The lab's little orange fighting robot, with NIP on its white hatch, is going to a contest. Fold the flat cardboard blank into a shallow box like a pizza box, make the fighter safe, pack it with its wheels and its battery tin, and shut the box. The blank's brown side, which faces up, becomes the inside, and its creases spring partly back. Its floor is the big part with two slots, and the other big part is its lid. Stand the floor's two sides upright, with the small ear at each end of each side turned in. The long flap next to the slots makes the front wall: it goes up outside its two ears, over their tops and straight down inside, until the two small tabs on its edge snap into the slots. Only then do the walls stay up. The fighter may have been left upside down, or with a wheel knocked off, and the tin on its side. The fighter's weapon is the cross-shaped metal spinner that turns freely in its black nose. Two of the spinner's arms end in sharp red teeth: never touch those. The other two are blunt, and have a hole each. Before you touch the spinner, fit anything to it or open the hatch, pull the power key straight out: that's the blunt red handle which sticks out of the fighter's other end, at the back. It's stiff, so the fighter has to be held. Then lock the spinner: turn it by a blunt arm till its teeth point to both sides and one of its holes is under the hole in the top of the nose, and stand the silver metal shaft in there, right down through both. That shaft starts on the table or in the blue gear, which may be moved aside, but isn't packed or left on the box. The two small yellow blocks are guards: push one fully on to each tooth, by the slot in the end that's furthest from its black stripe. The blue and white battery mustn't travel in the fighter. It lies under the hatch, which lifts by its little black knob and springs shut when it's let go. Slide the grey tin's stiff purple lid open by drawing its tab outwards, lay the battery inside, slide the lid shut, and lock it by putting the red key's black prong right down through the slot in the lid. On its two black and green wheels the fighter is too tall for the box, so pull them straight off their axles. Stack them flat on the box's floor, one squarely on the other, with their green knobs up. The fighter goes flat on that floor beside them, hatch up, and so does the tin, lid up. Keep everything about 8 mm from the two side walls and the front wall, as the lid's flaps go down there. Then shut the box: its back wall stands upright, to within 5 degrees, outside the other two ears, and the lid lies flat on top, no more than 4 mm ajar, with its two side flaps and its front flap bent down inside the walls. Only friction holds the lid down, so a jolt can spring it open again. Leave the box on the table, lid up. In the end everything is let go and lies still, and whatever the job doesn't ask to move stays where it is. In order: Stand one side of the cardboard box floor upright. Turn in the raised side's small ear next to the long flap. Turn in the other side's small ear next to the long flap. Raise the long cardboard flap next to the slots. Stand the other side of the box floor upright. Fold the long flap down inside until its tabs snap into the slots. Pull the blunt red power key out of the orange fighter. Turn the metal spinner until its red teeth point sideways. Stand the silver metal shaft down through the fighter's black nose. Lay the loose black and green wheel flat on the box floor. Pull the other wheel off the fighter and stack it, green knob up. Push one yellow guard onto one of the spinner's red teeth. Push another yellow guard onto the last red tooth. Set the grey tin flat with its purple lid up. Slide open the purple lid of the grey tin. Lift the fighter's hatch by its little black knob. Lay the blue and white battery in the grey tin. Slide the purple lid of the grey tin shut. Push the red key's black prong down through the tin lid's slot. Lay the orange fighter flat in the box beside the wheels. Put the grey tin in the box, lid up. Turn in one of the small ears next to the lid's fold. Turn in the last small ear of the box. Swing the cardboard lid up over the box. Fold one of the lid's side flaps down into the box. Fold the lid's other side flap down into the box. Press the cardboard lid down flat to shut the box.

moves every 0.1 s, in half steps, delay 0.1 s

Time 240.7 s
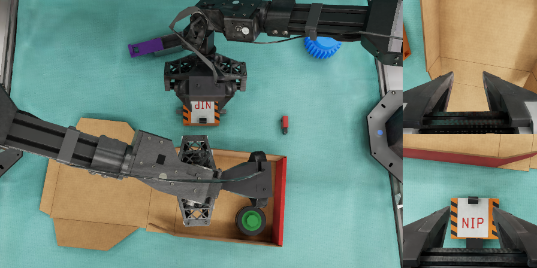C577 R505680301501587450400501500051 L500680266499599515504515401035

L530494490500502497500
L530494490
L524490491499502494500
L520486493498502493500
